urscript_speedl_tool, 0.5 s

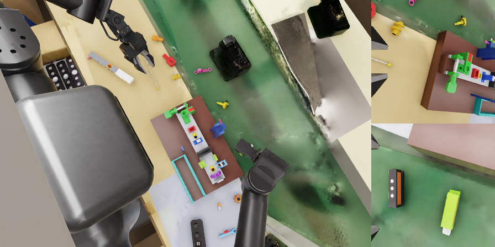R 309 913 -32, 20 97 -17, 65 0 76, 96. L -151 821 374, 42 79 -44, -72 0 -69, 33. Camera 973, 0 98 18, 100 0 0

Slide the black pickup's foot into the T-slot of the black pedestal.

speedl(in_tool([0.011, 0.004, 0.049, 0.00, 0.00, 0.00]), a=5) # right
rq_move(71) # right
speedl(in_tool([0.000, 0.000, -0.001, 0.00, 0.00, 0.00]), a=5) # left
rq_move(178) # left
